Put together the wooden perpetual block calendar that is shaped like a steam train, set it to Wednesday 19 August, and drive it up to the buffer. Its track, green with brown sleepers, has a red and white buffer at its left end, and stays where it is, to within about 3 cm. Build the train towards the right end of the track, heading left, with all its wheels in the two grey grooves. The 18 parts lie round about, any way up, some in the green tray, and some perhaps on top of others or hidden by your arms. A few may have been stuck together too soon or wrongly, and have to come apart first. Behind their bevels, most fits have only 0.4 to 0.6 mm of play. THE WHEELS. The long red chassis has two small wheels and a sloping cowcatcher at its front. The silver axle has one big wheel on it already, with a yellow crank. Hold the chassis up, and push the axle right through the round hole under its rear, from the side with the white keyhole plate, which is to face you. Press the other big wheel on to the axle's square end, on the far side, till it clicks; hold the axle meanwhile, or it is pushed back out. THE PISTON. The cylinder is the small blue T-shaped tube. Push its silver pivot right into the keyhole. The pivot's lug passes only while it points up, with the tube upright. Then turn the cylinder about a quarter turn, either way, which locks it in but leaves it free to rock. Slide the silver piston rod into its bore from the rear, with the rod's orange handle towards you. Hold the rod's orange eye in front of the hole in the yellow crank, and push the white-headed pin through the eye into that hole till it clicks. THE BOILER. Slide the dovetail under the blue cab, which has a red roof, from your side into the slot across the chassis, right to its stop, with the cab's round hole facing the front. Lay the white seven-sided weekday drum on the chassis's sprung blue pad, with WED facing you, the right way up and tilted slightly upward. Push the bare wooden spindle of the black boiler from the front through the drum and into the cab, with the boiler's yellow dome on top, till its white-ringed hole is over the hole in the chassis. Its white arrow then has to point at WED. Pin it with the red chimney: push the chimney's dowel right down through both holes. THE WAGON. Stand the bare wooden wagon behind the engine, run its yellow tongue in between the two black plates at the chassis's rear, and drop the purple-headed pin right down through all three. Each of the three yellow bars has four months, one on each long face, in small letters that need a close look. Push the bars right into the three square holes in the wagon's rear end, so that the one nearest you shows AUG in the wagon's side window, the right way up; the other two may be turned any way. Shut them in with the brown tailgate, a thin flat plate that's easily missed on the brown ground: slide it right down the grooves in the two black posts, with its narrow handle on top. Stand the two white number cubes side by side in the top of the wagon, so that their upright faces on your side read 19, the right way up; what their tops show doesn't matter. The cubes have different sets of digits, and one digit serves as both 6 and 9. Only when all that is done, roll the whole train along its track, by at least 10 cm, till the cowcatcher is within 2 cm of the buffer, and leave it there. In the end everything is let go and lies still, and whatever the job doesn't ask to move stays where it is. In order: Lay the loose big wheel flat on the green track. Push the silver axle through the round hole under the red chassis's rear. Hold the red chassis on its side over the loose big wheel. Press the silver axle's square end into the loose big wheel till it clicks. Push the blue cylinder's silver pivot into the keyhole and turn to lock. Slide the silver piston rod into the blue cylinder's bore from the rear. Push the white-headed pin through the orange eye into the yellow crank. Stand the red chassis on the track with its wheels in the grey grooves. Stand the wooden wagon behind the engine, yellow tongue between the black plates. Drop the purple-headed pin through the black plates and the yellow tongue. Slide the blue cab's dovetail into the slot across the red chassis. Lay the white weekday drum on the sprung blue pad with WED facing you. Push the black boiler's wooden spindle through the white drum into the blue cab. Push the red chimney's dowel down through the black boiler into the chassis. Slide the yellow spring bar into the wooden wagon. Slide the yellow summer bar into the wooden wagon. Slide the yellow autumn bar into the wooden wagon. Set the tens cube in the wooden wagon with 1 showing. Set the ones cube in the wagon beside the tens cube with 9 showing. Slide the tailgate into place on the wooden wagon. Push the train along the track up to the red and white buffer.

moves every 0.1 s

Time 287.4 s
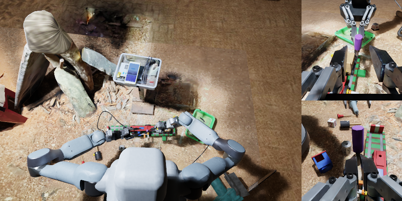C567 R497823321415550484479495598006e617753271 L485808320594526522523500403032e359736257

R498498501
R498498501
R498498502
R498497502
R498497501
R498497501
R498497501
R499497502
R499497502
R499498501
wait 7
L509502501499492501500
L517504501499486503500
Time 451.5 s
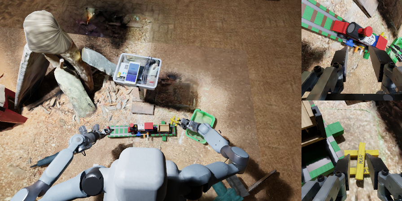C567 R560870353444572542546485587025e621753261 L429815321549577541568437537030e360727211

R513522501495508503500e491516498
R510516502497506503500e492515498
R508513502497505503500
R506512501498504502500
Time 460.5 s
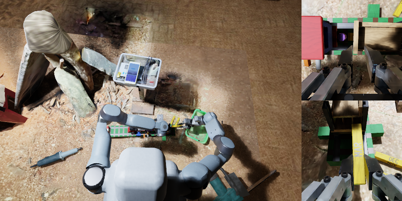C567 R559870342426567497497501600015e608761277 L518850337499597524600500503017e439737324

R499504498 L502507501
R499502499 L500505500
L499503499
L499501499
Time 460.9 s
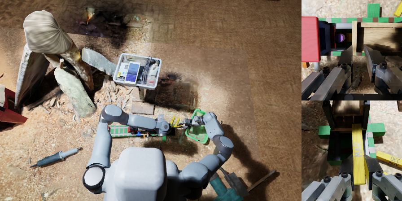C567 R559870342426567496496502600015e607762277 L518852338498597524600501503017e440738324

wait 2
L496509504500501499500
L494516507501502499500
L491518508
L495515505500501500500
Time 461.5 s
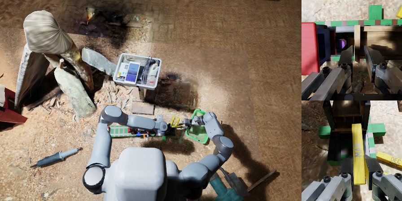C567 R559870342426567496496502600015e607762277 L517857340500597524600500501017e440740323

L497513504
L497511503
L498509502
L500508502
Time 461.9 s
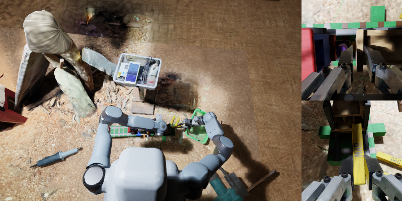C567 R559870342426567496496502600015e607762277 L516860341500597524600500501017e440742323

L500508502
L499508501
L499507501
L499504500
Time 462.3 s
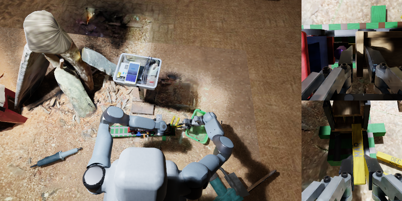C567 R559870342426567496496502600015e607762277 L516863342500597524600500500017e442742323

hold
L499501500500500500483
L500501500500500500483
L500500500500500500491
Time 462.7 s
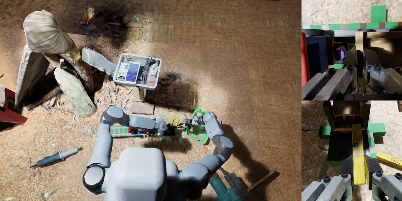C567 R559870342426567496496502600015e608761277 L516863342500597525600500500008e442742323

L499500500500500500493
L499501500500500500493
L499501500500500500493
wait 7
R498498499500503497509
R496496498500507493500
R493493494500508492500
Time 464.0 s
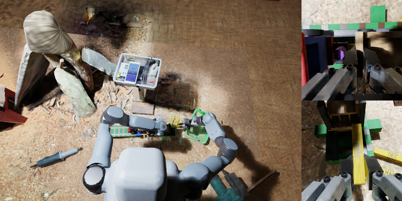C567 R559870343431572502504502600015e612758273 L517863342500597525600499500008e442742323

R489492492500507493500
R488492492499507493500
R490492493499508492500
R492495495500505494500
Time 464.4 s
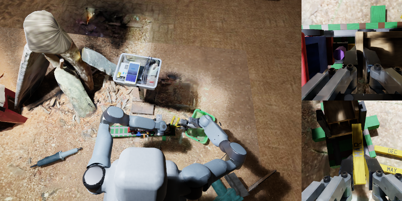C567 R557867341440580508516502599015e619752266 L517863342500597525600499500008e442742323

R493498495500502497500
R497502498
R501504499
R502505500
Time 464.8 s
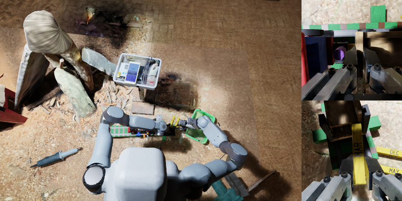C567 R555868340442581509517502599015e620752265 L517863342500597525600499500008e442742323

R501506500
R500506500
R500506500
R501503500
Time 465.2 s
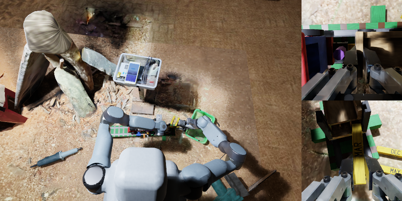C567 R555869340441581509517501599015e619753266 L517863342500597525600499500008e442742323

R501502500
R501502500
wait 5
R500501500
R499500500
R498500501500501500500
R497500501
R497500501
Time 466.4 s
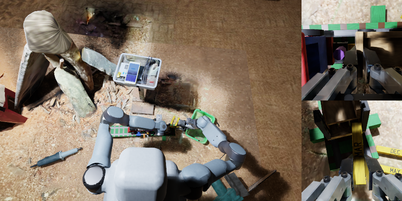C567 R555870341442581509518501598015e619753266 L517863342500597525600499500008e442742323

R497499500
R497499500
R497499500
R497499501
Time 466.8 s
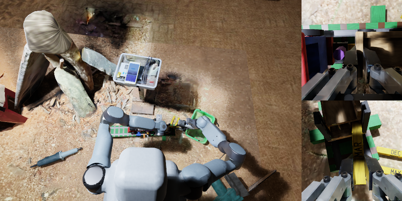C567 R554870341442581509518501598015e618753266 L517863342500597525600499500008e442742323

R496499500
R497499499
R497499499
R498499498
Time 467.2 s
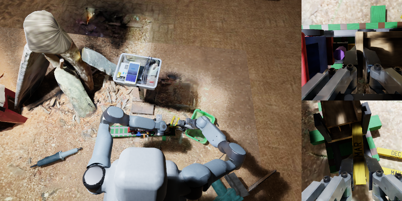C567 R554870341442581510518501598015e618753266 L517863342500597525600499500008e442742323

R498499498
R498499498
R498499499500498500500
R498499500500496501500
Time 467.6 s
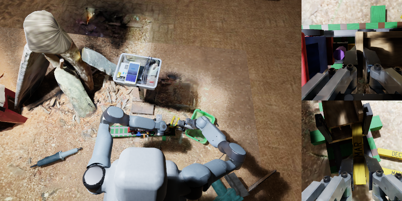C567 R553870340442581509517501599015e618754266 L517863342500597525600499500008e442742323

R498499501500495501500
R498500502499496501500
R498500502499495500500
R498500502500495500500
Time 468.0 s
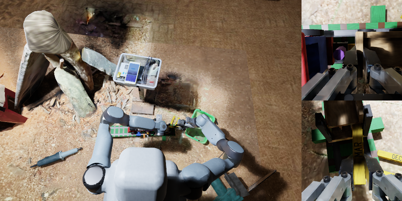C567 R553870341441580505510502599015e617754269 L517863342500597525600499500008e442742323

R498500502500495501500
R498500502500496501500
R497500501500497501500
R496500501500497501500
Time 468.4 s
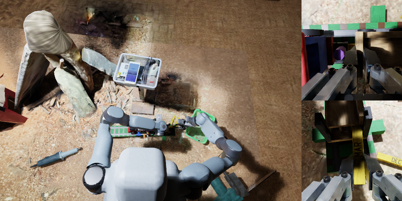C567 R552870342440580502505501600015e615755271 L517863342500597525600499500008e442742323

R496500501500497502500
R496500501500497502500
R497500501
R496500502500498501500
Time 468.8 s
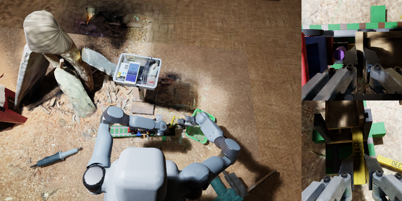C567 R552871342438579501503501600015e614756273 L517863342500597525600499500008e442742323

R496500502500497502500
R497499501
hold
hold
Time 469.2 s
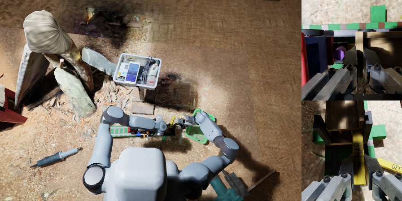C567 R551871343437578499500501600015e612757274 L517863342500597525600499500008e442742323

hold
R500499500500500500514
R500500500500500500509
R501500501500500500505
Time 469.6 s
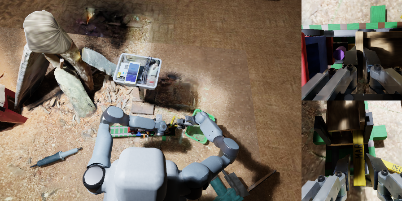C567 R550871342437578499500502600024e612757274 L517863342500597525600499500008e442742323

hold
R508499501500500503500
R514498501500500506500
R522499503500501506500
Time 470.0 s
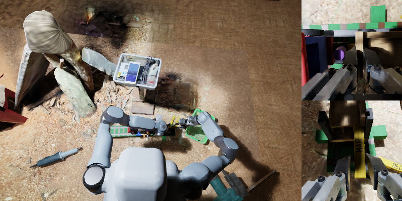C567 R554870342433574498499502600024e612758274 L517863342500597525600499500008e442742323

R521500503501502505500
R514500503501502503500
R511500501500501503500
R509499502500500503500
